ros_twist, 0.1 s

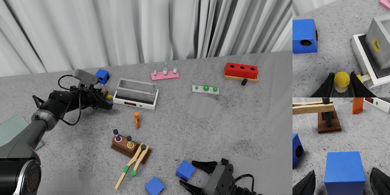R 185 -105 30, 65 67 -34, 72 -69 1, 62. L 516 145 39, 66 -49 -58, -59 -81 1, 17. Camera 8 50 657, 60 -8 -80, -14 -99 0

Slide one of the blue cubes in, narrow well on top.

right_twist: {linear: {x: 0.000, y: 0.000, z: 0.000}, angular: {x: 0.00, y: 0.00, z: 0.00}}
right_gripper: {position: 0.062}
left_twist: {linear: {x: -0.010, y: -0.029, z: -0.005}, angular: {x: 0.00, y: 0.00, z: 0.00}}
left_gripper: {position: 0.000}
